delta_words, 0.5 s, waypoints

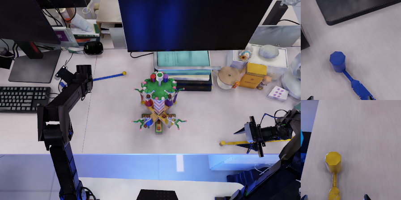R 351 893 232, -81 59 -1, -3 -4 100, 45. L -421 892 511, -70 60 39, 48 -1 88, 45. Camera 945, -2 90 43, 100 3 0

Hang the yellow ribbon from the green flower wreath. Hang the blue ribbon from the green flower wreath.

R left 3 up 2 near 6 tipnear 2 ccw 1 tipleft 1 open 1 L left 4 up 2 near 2 ccw 1 tipleft 2 open 1
